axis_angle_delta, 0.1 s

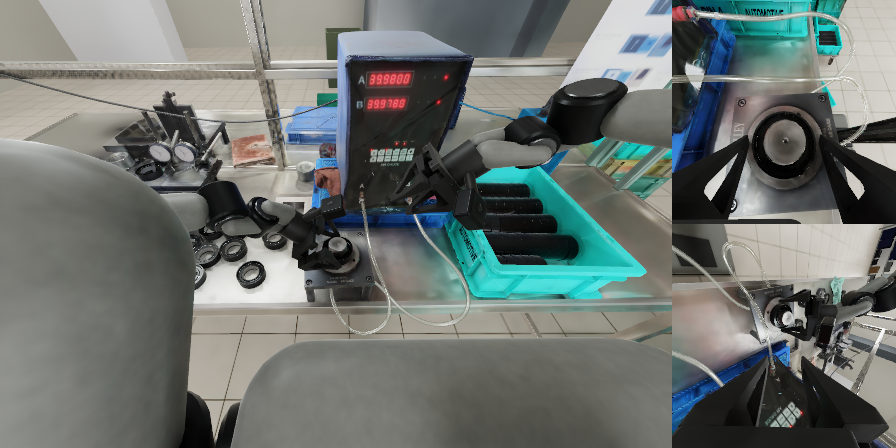R 385 -65 239, 4 68 -73, 4 73 68, 41. L 389 59 101, 2 -71 -70, -100 -2 0, 84. Base. Camera 64 59 519, 69 0 -72, -1 -100 0

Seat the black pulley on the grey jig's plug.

right rotation: -0.94 0.06 -0.34 0.1; gripper: 4.2
left position: 0.0 0.0 0.0; rotation: -0.21 0.97 0.12 0.1; gripper: 8.8
base: 0.0 0.0 0.0
